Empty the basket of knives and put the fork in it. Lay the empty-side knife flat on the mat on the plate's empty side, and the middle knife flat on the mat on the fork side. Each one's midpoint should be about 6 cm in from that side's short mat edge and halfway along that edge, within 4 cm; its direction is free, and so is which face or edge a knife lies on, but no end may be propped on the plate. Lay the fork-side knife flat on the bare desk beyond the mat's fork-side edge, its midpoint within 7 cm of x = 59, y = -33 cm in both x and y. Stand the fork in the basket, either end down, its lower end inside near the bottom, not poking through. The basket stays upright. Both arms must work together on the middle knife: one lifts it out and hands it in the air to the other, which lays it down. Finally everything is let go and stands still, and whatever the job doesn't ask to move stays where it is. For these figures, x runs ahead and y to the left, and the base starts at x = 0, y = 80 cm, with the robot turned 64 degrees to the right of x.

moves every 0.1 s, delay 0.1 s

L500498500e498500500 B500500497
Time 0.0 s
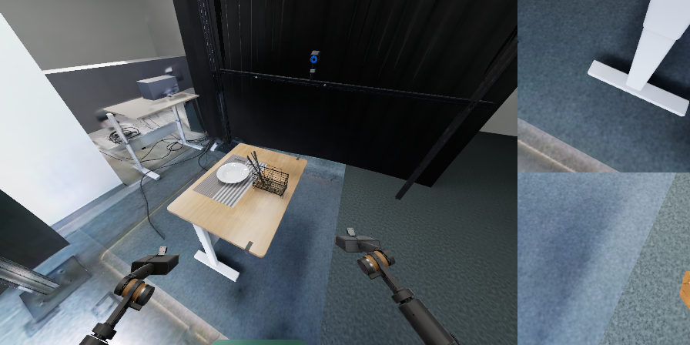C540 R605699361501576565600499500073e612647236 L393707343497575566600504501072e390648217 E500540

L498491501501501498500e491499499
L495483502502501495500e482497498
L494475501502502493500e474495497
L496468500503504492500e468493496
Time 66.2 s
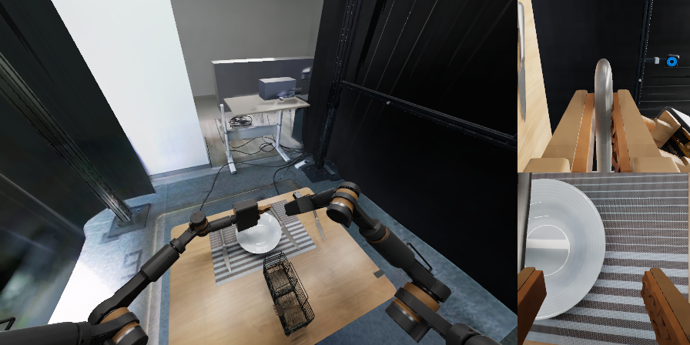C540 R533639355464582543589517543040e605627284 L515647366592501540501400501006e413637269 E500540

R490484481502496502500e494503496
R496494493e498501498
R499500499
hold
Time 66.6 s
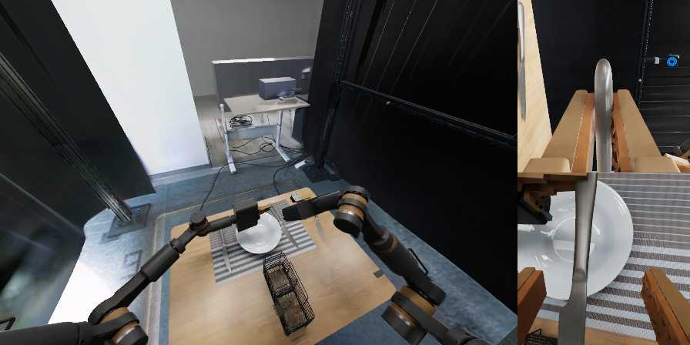C540 R529633348460581543586517547040e602628282 L515647366592501540501400501006e413637269 E500540

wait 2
R496504501501500498500
R492508502502501496500
R491510502502501495500
R491510502503501495500
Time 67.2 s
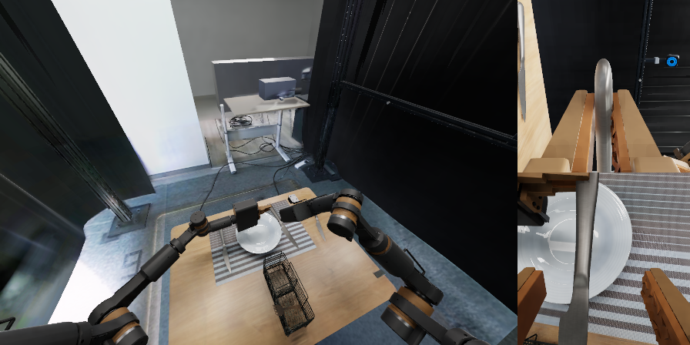C540 R527635348463581546587513547040e601628282 L515647366592501540501400501006e413637269 E500540

R491510502503501495500
R494508501501500497500
R494507501501500497500
R494508502502501496500e489502497
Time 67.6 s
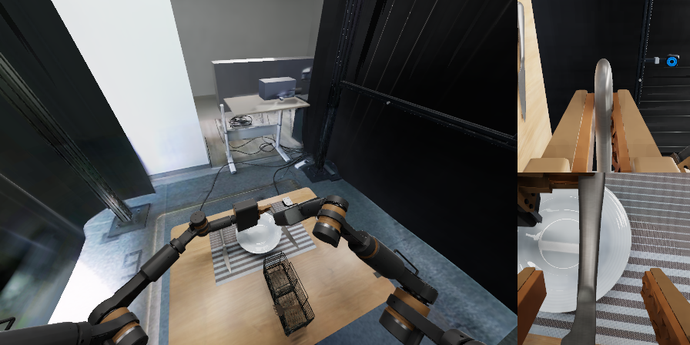C540 R524639349469582549588506547040e598628282 L515647366592501540501400501006e413637269 E500540

R495505501e490503496
R496505501500500498500
R496506503501500498500
R496506502501500498500
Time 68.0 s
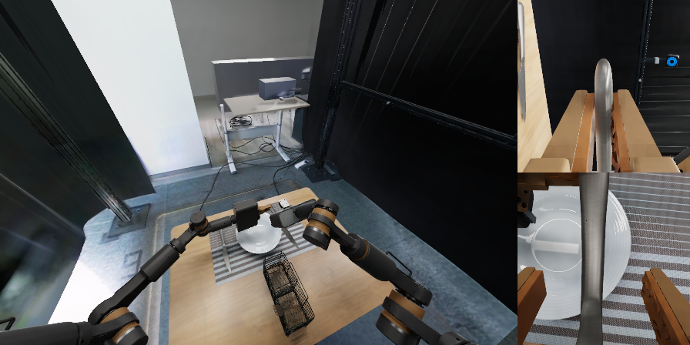C540 R522641350473582550589502545040e595628281 L515647366592501540501400501006e413637269 E500540

R497506502
R497506503
R499505503
R499504503
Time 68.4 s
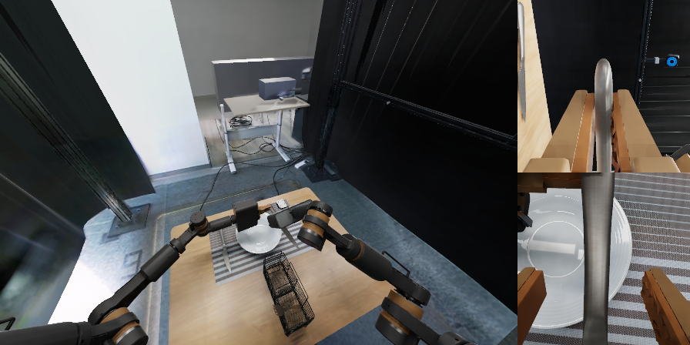C540 R521644351474582551589500545040e594628281 L515647366592501540501400501006e413637269 E500540

R498505502e497503496
R499504502e497503496
R499503502
R499503502
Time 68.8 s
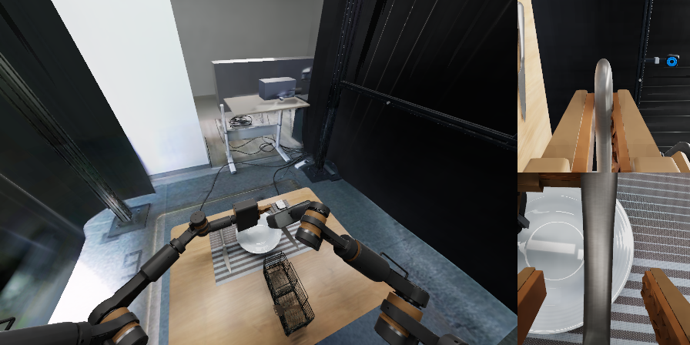C540 R520645352474582551589500546040e593629280 L515647366592501540501400501006e413637269 E500540

R499503501
R499503501
R499502501
R499502501
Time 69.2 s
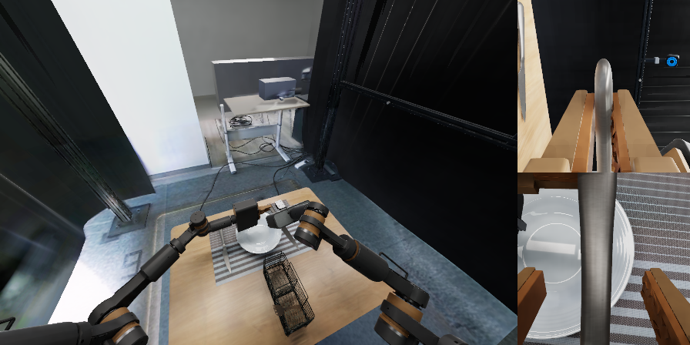C540 R520646353474582551589500545040e593629280 L515647366592501540501400501006e413637269 E500540

R499502501
R500502501
R499502502
R499503502
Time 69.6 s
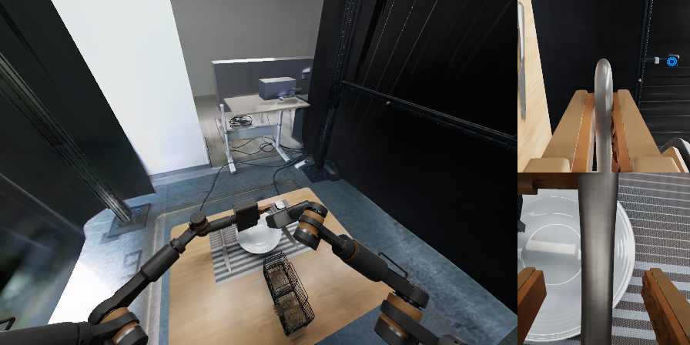C540 R520647353474582551589500545040e593629280 L515647366592501540501400501006e413637269 E500540

R499503501
R500502501
R500502501
R499502501
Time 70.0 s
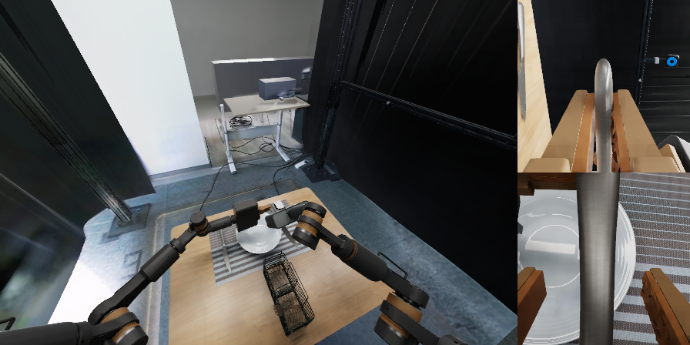C540 R519648354474582551589500545040e593629280 L515647366592501540501400501006e413637269 E500540

R499501501500500500460
R500501501500500500460
R500500500500500500470
R500500500500500500482
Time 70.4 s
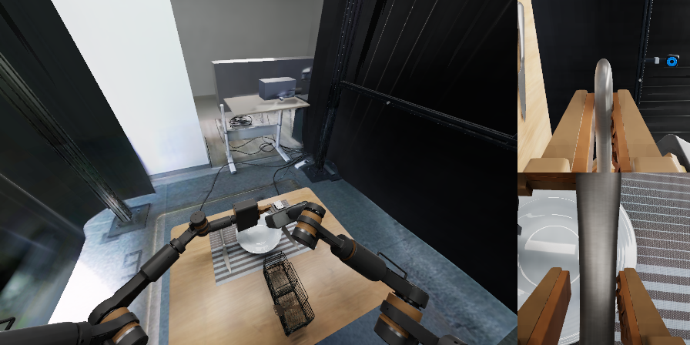C540 R519649355474582551589500545014e593629280 L514647366592501540501400501006e413637269 E500540

R500500500500500500487
R500500500500500500487
R500500500500500500487
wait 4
L500500500501500500528
L500500500501500500528
L500500500500500500520
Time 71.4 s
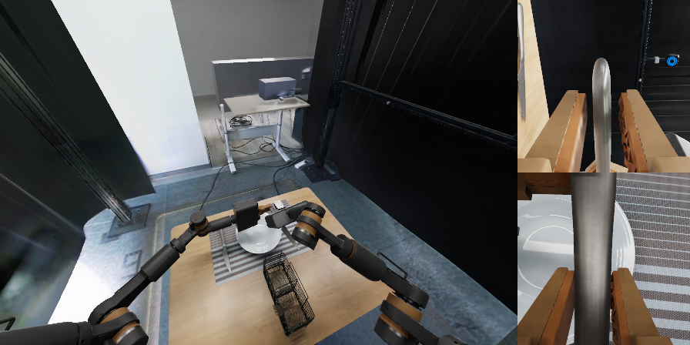C540 R519649355474582551589500545014e593629280 L515647366592501540501400500018e413637269 E500540

L500500500500500500508
hold
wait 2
L495500498
L489500495
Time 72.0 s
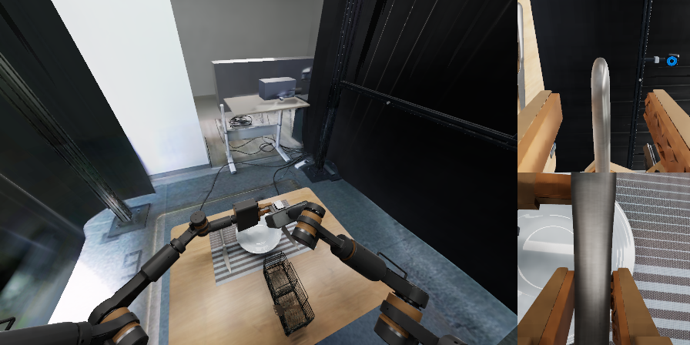C540 R519649355474582551589500545014e593629280 L515646366592501539501400500033e412637269 E500540

L488501495
L489501496
L490500496
L491499496
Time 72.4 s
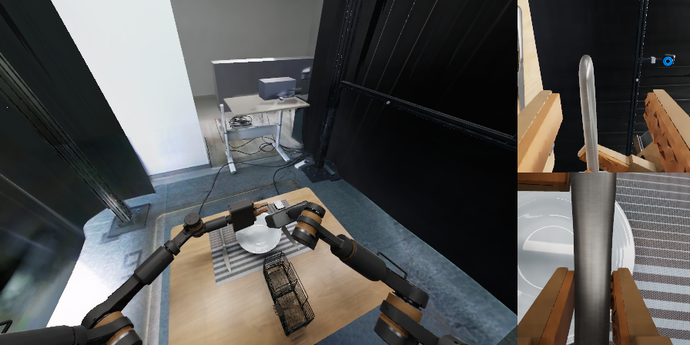C540 R519649355474582551589500545014e593629280 L509645364592500540500400500033e408639267 E500540

L493499497
L493496497
L492492496
L491491496
